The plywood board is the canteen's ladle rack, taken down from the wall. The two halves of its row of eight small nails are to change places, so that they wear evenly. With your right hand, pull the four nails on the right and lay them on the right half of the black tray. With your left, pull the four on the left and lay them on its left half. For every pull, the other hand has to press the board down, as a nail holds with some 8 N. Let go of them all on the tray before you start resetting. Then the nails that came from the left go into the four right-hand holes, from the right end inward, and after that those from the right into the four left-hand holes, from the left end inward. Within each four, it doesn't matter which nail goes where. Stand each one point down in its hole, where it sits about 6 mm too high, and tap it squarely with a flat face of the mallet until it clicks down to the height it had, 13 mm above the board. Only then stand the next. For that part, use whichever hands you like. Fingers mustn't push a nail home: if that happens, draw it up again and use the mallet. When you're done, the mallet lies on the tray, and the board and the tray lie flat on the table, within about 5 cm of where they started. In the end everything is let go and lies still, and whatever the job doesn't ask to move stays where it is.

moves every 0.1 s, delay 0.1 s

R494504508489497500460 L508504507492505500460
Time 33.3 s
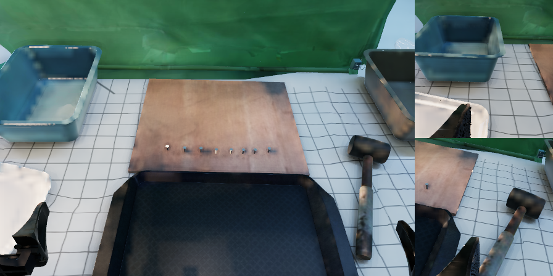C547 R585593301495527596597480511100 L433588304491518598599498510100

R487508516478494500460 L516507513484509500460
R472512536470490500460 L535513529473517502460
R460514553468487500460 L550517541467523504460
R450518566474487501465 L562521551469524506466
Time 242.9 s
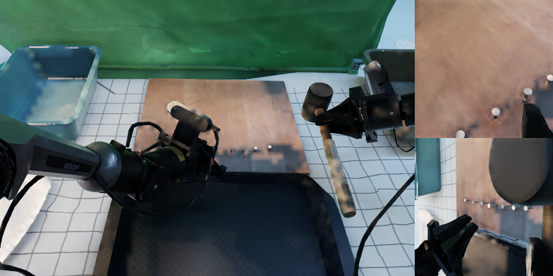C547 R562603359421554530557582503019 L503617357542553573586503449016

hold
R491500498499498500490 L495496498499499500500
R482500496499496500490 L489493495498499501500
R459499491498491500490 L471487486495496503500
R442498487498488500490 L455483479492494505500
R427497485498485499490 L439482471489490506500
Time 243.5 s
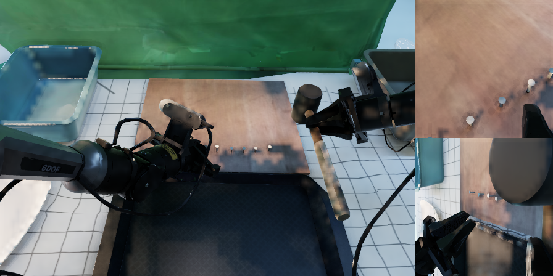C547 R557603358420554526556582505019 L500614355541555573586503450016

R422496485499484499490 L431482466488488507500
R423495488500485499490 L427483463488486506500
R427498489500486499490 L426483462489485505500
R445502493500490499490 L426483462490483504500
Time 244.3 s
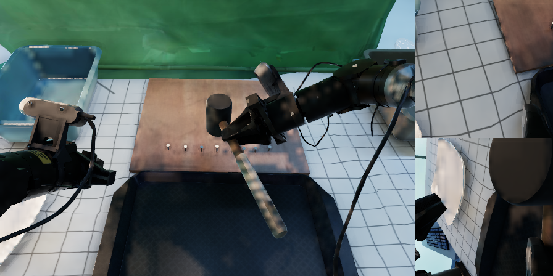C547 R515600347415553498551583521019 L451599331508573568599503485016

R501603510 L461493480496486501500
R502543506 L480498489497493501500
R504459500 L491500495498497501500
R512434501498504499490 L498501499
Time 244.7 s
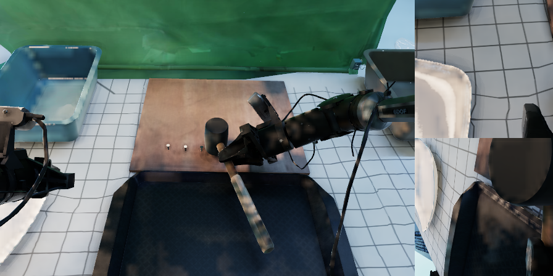C547 R515616349416554500553582521019 L438596325497575566600504500016

R519453503500504500490
R541485507500507500490
R561503513498512499490
R577506516499515499490
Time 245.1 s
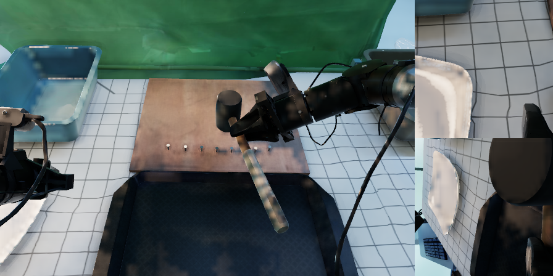C547 R522601351416554505554583517019 L438596324497575566600504500016

R583503517501517499490
R581501516503516500490
R577501514503515500490
R558501509503511500490
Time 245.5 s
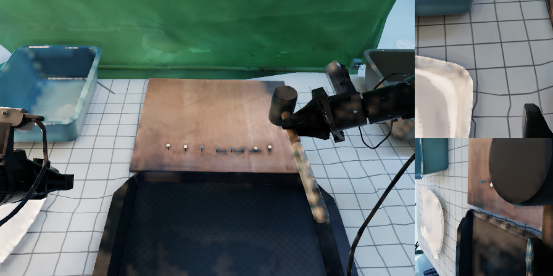C547 R548603357419554522557582506019 L438596324497576565600504500016

R541500505502507500490
R521499501501503500490
R508498498
R501499497
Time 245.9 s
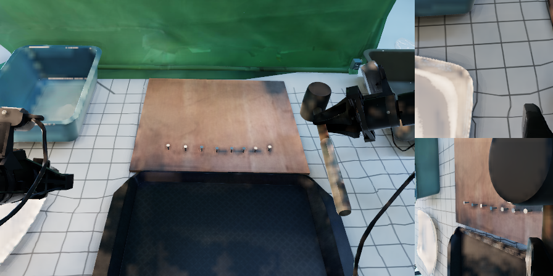C547 R561603360422554531557582502019 L438596324497575566600504500016

R501499497
R501499497
R501499498
R501499498
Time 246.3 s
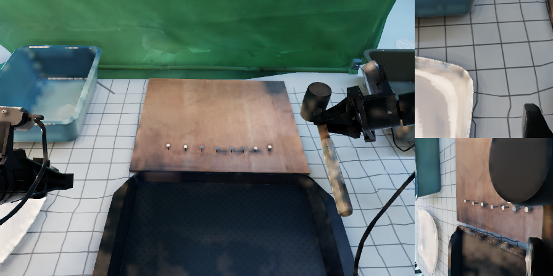C547 R561603360421554530557582503019 L438596324497575566600504500016

hold
hold
hold
hold
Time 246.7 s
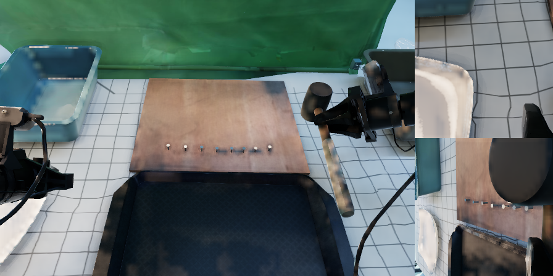C547 R562603359421554530557582503019 L438596324497575566600504500016

hold
R493502495498496496490
R487503490496491492490
R472506479493482481490
R457507470491475471490
R447508462494471461490
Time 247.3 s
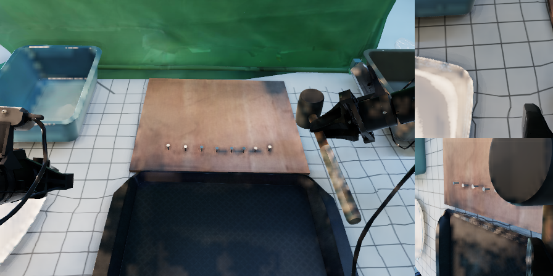C547 R557604355426565517567574507019 L438596324497575566600504500016

R445509460497470456490
R447510461504472453490
R448510464511475453490
R449509467520477455490
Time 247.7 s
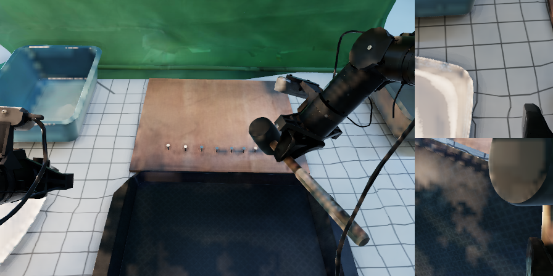C547 R538606341463593493586537535019 L438596324497575566600504500016

R448507470527477458490
R445506473535477464490
R443507475540476468490
R446510479541477476490
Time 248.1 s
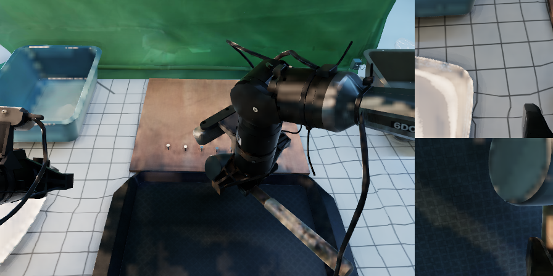C547 R521607328504599510579491561019 L438596324497575566600504500016

R450513481539477482490
R464520489529483490490
R475527497520489496490
R484529503511494500490
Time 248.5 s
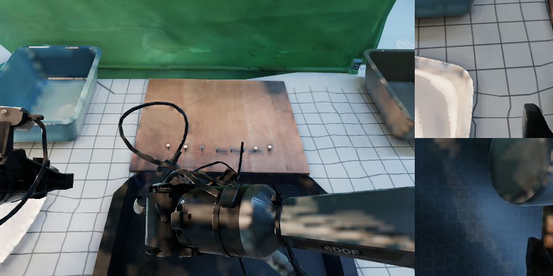C547 R505612317519583552553447566019 L438596324497575566600504500016

R489529505506496501490
R491524504504496502490
R491519504503497502490
R491513503503497502490
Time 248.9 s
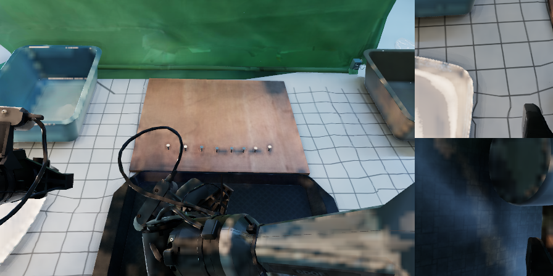C547 R504620317519580557552443564019 L438596324497575566600504500016

R491510503502497501490
R492507503502497501490
R492505503502497501490
R492504503502497502490
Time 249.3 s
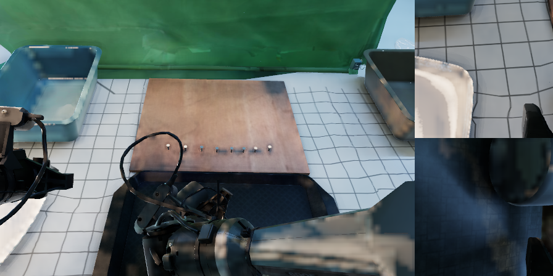C547 R504622317519580557552443564019 L438596324497575566600504500016

R492503503502497502490
R492503503502497502490
R492503503502497501490
R493503502502497501490
R495502501
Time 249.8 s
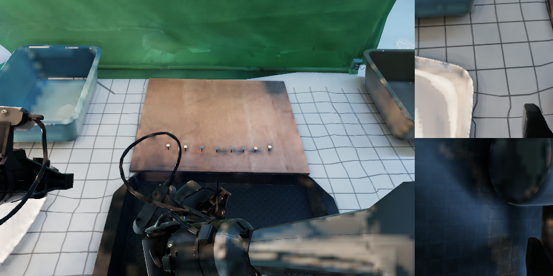C547 R503622317518580558552443564019 L438596324497575566600504500016

R496502500
R498502499
R498501499
R499501498
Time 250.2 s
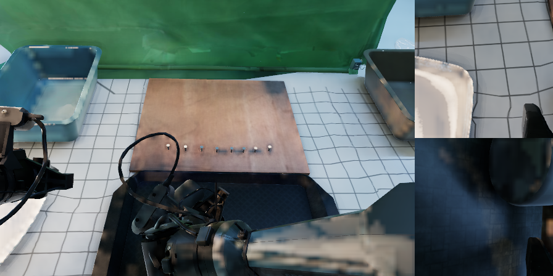C547 R503623318517579559551442563019 L438596324497575566600504500016

R499501499
R499501499
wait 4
R500501499500500500515
R500501499500500500515
R500501499500500500513
R503501501
R504501501
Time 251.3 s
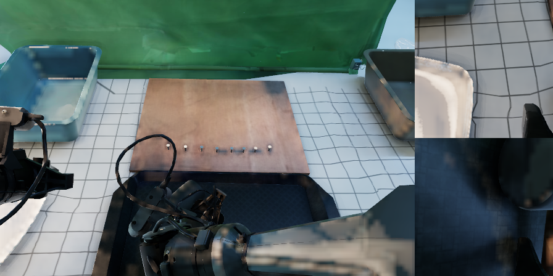C547 R501623317515579559551442564033 L438596324497575566600504500016

R504501501
R504500501
R503497499
R501494496
R499486490
R498478486
R496465484
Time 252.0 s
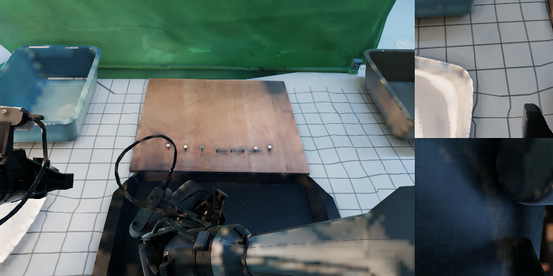C547 R502622316516579559550442564033 L438596324497575566600504500016

R496455485
R511452491496501503500
R526453496492501504500
R549465501487503509500
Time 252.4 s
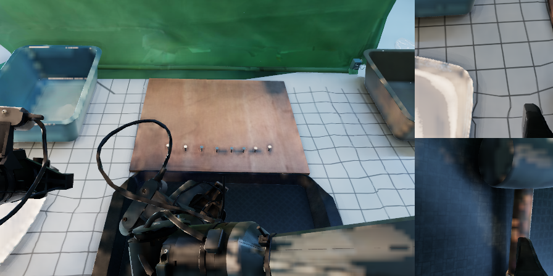C547 R502609312514580558551444565033 L438596324497575566600504500016

R570478507483506513500
R580488509485510519500
R579490509488512524500
R578490508495516527500
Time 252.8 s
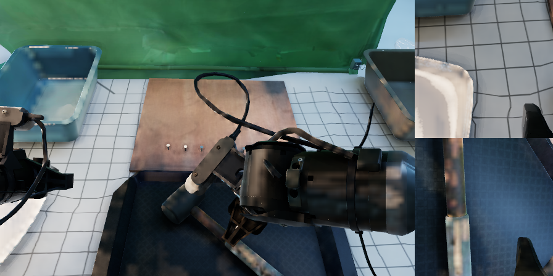C547 R522601316509589545561459568033 L438596324497575566600504500016

R577489509501519529500
R577489510508524528500
R576488512513527526500
R574487513517529522500
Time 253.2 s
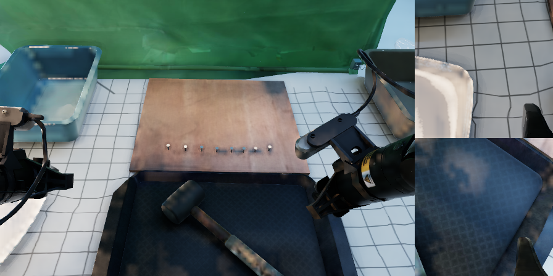C547 R555598319491590543586485549033 L438596324497575566600504500016

R571487514520530517500
R554488512518524512500
R540490510514518507500
R520492507509509504500
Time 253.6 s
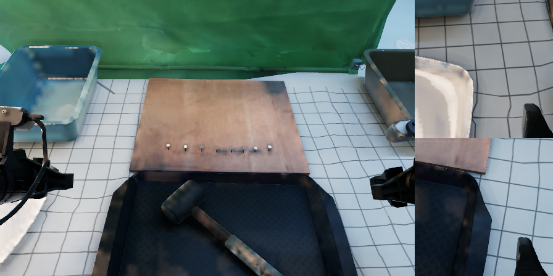C547 R577596321493580560598495517033 L438596324497575566600504500016

R508494505506504503500
R502495503504501502500
R500495503503501501500
R500496502
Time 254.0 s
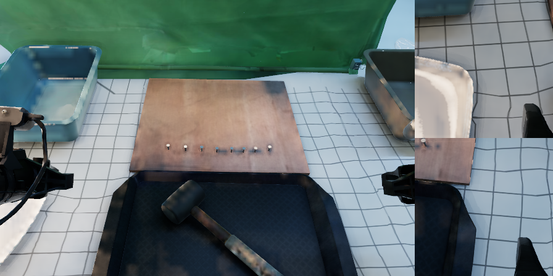C547 R581596322495577564599497512033 L438596324497575566600504500016

R499496502
R499496502
R499498501
R500499501
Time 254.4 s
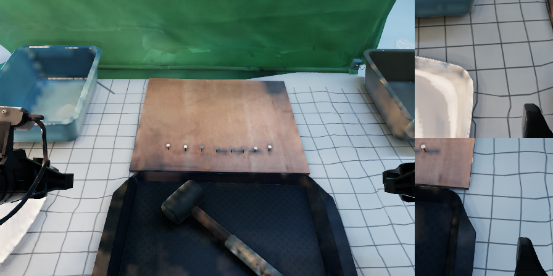C547 R581595323495576565599497511033 L438596324497575566600504500016

hold
hold
hold
hold
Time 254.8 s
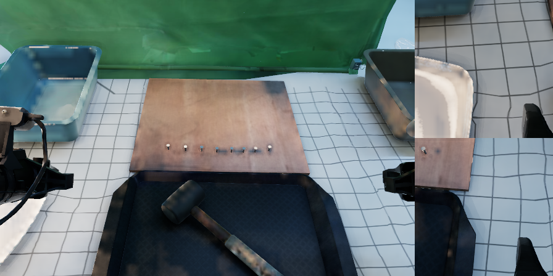C547 R581595323495575566599497511033 L438596324497575566600504500016

hold
hold
hold
hold
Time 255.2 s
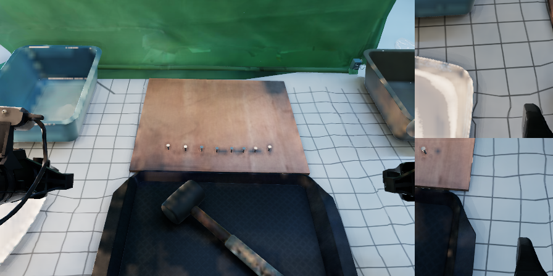C547 R581595323495575566599497511033 L438596324497575566600504500016

hold
hold
hold
hold
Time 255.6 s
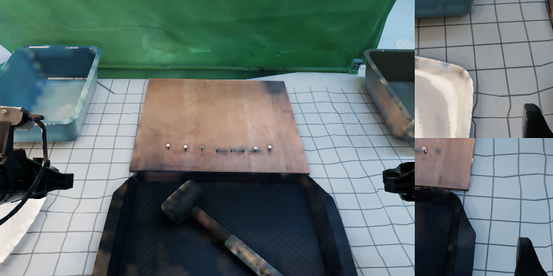C547 R581595323495575566599497511033 L438596324497575566600504500016

hold
hold
hold
hold
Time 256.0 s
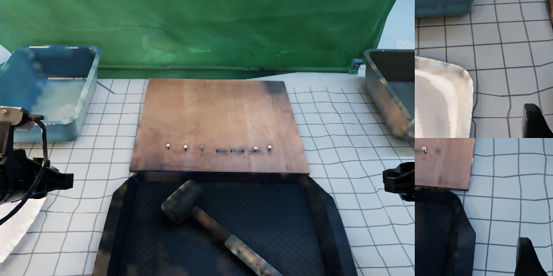C547 R581595323495575566599497511033 L438596324497575566600504500016

done
